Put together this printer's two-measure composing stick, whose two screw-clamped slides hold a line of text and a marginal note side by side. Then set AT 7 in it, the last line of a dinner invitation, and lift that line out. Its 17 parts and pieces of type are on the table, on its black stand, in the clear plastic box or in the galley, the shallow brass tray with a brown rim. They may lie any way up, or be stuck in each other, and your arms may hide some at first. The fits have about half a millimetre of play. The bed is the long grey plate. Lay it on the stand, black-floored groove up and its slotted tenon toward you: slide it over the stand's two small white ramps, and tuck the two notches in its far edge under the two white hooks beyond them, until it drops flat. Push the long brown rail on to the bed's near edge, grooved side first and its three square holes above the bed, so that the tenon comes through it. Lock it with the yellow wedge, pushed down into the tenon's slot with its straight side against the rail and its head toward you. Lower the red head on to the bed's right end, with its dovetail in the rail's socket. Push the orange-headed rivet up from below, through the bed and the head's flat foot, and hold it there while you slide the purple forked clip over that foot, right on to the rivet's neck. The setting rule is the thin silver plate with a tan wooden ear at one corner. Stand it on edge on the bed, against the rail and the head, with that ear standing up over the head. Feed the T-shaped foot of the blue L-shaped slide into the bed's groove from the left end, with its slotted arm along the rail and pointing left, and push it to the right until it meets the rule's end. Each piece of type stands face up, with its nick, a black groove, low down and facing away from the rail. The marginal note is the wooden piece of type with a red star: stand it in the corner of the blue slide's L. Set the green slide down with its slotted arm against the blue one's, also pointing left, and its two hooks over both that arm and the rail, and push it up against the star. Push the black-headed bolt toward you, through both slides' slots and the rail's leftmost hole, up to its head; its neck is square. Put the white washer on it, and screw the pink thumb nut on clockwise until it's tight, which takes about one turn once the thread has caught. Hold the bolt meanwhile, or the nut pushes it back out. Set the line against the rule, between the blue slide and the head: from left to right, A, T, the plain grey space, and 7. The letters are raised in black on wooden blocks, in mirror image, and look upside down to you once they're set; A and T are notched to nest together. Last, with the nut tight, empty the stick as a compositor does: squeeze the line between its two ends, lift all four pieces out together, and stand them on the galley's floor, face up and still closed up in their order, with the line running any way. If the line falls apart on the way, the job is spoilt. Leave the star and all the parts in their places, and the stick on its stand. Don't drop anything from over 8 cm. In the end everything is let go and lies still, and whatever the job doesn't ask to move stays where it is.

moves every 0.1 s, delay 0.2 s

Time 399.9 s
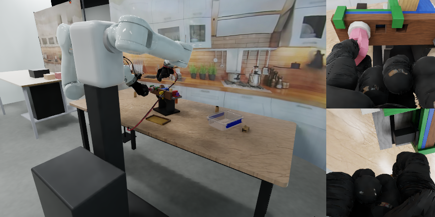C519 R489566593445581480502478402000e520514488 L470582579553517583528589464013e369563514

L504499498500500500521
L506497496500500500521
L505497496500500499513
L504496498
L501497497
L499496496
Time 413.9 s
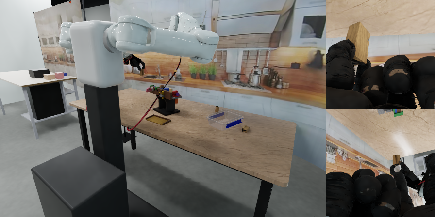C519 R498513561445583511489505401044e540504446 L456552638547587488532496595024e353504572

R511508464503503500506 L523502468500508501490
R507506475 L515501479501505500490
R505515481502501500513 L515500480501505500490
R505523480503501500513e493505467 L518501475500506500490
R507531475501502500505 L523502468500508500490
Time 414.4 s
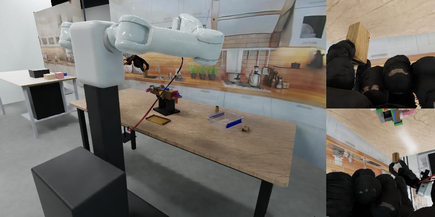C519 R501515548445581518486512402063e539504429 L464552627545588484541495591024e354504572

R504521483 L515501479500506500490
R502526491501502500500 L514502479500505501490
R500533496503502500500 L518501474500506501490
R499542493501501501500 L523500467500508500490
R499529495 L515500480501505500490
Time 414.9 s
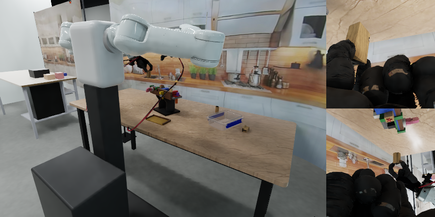C519 R504530542446581525483518403068e536505417 L474553612543588479552496586024e358505573

R499529496500501501500 L515501480501505500490
R500533498 L519501474500506500490
R499542497500502501500 L523501467500508500490
R500528498 L515500479500505500490
R498524497500501501500 L515500479500505500490
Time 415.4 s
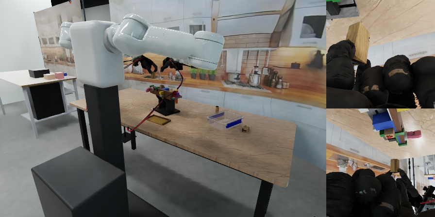C519 R503545541447580528481521404068e534507415 L483553600541588475560495580024e363506575

R500524499 L518500475501506500490
R499530498500501501500 L522500468500507500490
R499520499 L515500479500504500490
R499510498 L515500479501504500490
R500503500 L519501474501505501490
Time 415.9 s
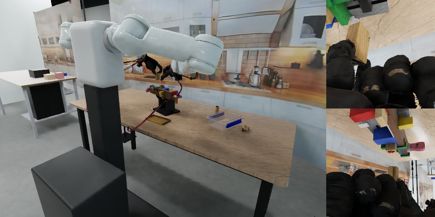C519 R503555541447579530479522405068e534510415 L490553590539588472566495575024e369508576

R500502500 L523501467500507501490
L515500478500505500490e514507500
R500502499 L514500480500504500490e514507500
R500502499 L519502474500505500490
L523502468500506500490
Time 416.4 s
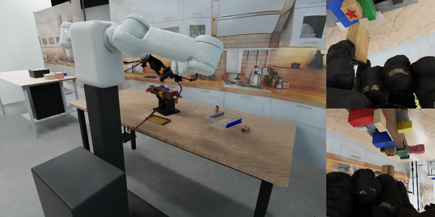C519 R503555541447579530479522405068e534510415 L498553578535589470572495570024e377509577

L514502479500504500490
L511512485500503500490
L511521487501504500490
L509524485500504501490
L506516490
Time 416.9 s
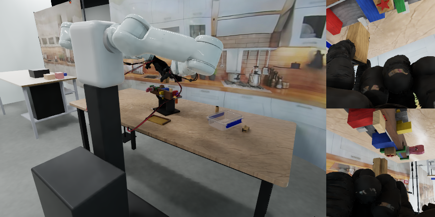C519 R503556541447579530479522405068e534510415 L506557568533589468577494564024e384512576

L503514495500502500490
L501514498
L499515499
L500512499
L500510499
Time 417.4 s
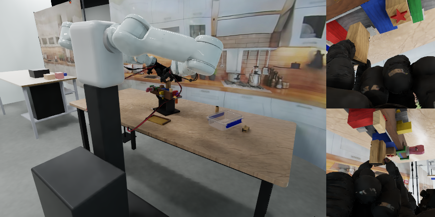C519 R503556541447579530479522405068e534510415 L507564565532589467578494562024e386515575

L500509499
L500509499
L500509500
L500508500
L500505499
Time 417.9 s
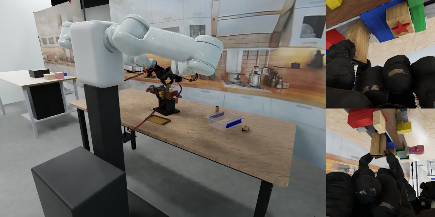C519 R503556541447579530479522405068e534510415 L507568565532589467578495562024e386517575

L501502499
hold
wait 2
L498503499499501500490
L496505499
L495507501499501499490
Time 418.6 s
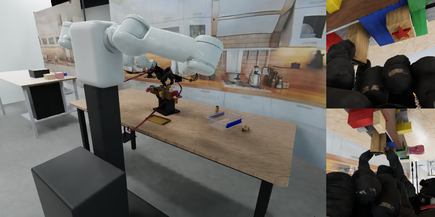C519 R503556541447579530479522405068e534510415 L508569565532588466579495561024e386518574

L495507500
L494508500498500500490
L495507500
L497504500
hold
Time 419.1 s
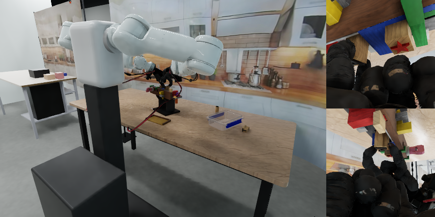C519 R503556541447579530479522405068e534510415 L505572565533587464580495560024e384519574

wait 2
L498500501
L498501501
L498501501
L498501500499501500490
L497501501
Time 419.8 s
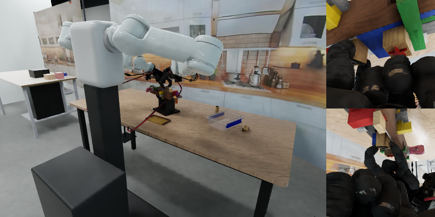C519 R503556541447579530479522405068e534510415 L505572565533587464580495560024e383519574

L497501502
L497501502
L498501501
hold
hold
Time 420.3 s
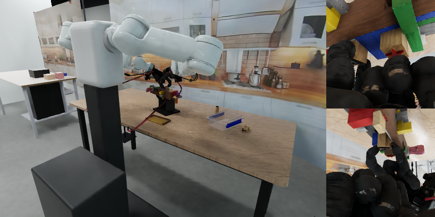C519 R503556541447579530479522405068e534510415 L504573566533587463580495560024e382519574

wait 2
L498502502500500500517
L497503503500500500517
L497503503500499500513
hold
L500496500
L500492501
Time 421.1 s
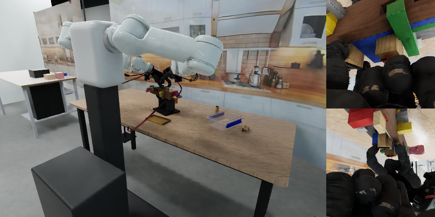C519 R503556541447579530479522405068e534510415 L502574567533587463580496560034e380518574

L498484504
L497477507
L495468510
L494462511
L497474508
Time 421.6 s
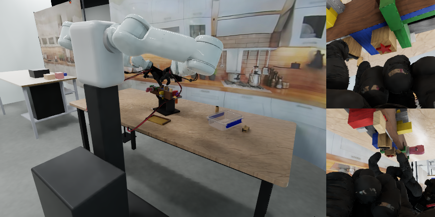C519 R503556541447579530479522405068e534510415 L500564569532587462580497560034e378516575

L501489503
L501498499
L501498499
L501498499
L501498499
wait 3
R513503493499504500500
R526506486498509501500
R524506486497508501500
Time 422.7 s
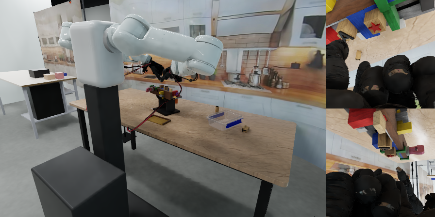C519 R507556539448579532475521406068e533509413 L499560571533587463580495560034e376513576

R523506485497509500500
R527505484497512500500
R527506483497512501500
R527507483497512501500
R529508482496514501500
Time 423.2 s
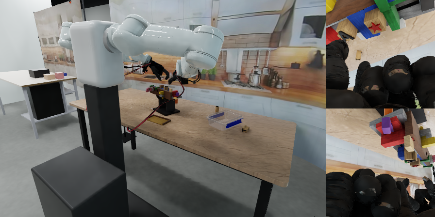C519 R520559532453580537458517411068e531503407 L499560571533587463580495560034e376513576

R522506485497511501500
R521505486497511501500
R526506484496514501500
R519505488497511501500
R519505488497511501500
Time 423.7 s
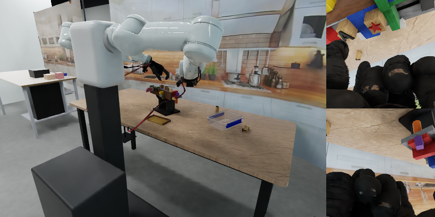C519 R535562523462582543436510424068e529497402 L499560571533587463580495560034e376513576

R525506485496515501500
R518505489497510500500
R516505489497510501492
R525506485496515502492
R516504490498510501500
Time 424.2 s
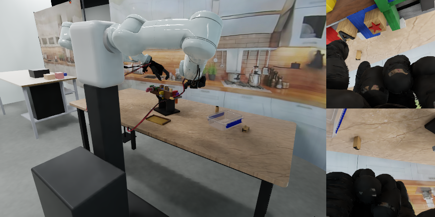C519 R545565518470584546422506437066e528495400 L499560571533587463580495560034e376513576

R518504490498511500500
R525506486496516501500
R516504491497509501500
R516502493498509501493
R525504488497516501493
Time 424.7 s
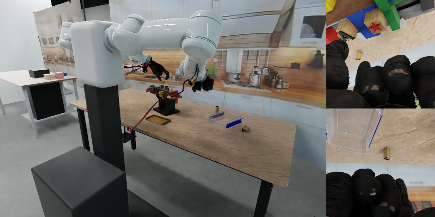C519 R556568511479586546410502456062e528495400 L499560571533587463580495560034e376513576

R530504486496518501494
R529505487496517501500
R530506488497517501495
R529508489497518501500
R517504495498510500500
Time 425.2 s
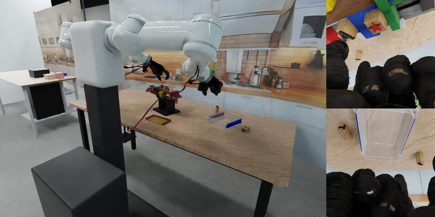C519 R570572503492589544401498486048e529498403 L499560571533587463580495560034e376513576

R516506497498509501492
R525511492497515501492
R518507496499510501500
R518510495500507502500
R513507497500505502500
